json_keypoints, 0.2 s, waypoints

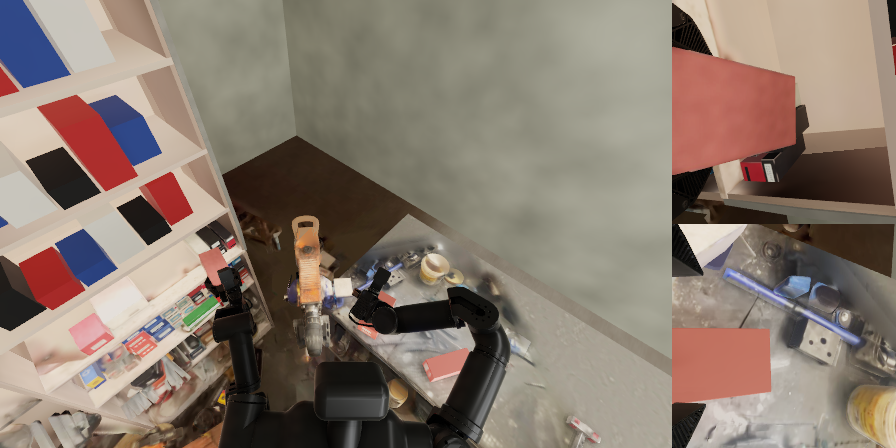R 478 -102 123, 46 -20 -87, -49 -87 -5, 103. L 559 546 113, 70 63 -35, 63 -77 -12, 83. Camera -62 17 1206, 65 4 -76, 7 -100 1
{"right": {"points": [422.9, -78.3, 227.5, 507.6, -48.9, 126.9, 447.7, -156.0, 120.1]}, "left": {"points": [475.7, 470.0, 154.5, 591.6, 506.3, 106.7, 526.7, 584.9, 119.5]}}

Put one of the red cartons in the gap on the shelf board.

{"right": {"points": [419.0, -81.7, 222.0, 502.8, -53.7, 120.3, 442.6, -160.4, 115.2]}, "left": {"points": [479.9, 480.8, 147.6, 582.1, 533.5, 101.0, 540.8, 580.8, 106.5]}}
